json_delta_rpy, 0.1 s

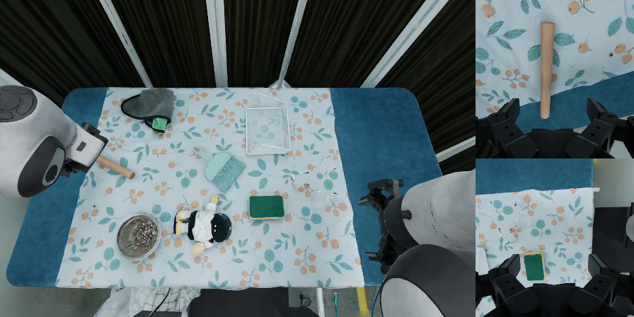R 333 -254 306, 1 0 -100, -100 1 -1, 85. L 517 436 147, 12 28 -95, -94 34 -2, 85. Camera 286 -9 746, 37 1 -93, 4 -100 0

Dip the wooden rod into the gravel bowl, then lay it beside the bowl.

{"left": {"position": {"x": 4.1, "y": 4.6, "z": -7.1}}}
